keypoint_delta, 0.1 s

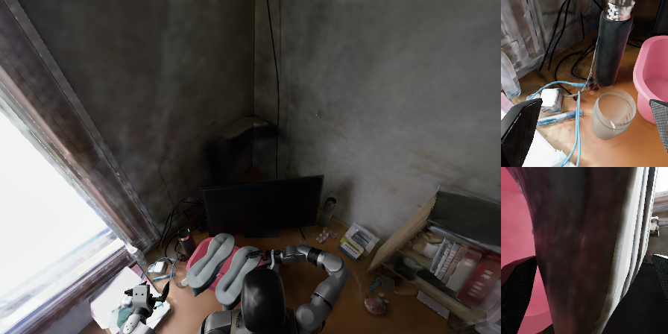R 6 933 348, -91 41 -3, -40 -87 28, 82. L -358 891 259, 4 41 91, 100 -2 -3, 82. Camera 1110, 0 71 70, 100 0 0

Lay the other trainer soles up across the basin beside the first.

R535482501500500500499500499 L500500500500500500500500500
